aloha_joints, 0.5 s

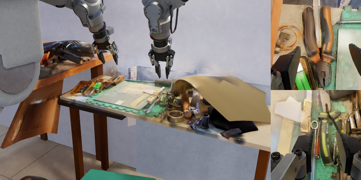R joints 22 52 -85 86 130 -23 40, 578 -157 104, 34 4 -94, 13 -99 0, 28. L joints -12 -62 72 -77 -132 14 -50, 634 116 105, 43 -1 -90, 11 -99 6, 56. Camera -412 -573 474, 82 44 -37, 48 -88 0
[-0.214, -1.076, 1.259, -1.337, -2.299, 0.244, -0.881, 0.56, 0.377, 0.905, -1.489, 1.506, 2.273, -0.402, 0.700, 0.28]

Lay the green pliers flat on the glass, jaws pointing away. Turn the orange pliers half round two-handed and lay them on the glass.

[-0.213, -1.095, 1.256, -1.292, -2.301, 0.257, -0.868, 0.55, 0.392, 0.909, -1.512, 1.507, 2.279, -0.395, 0.692, 0.28]
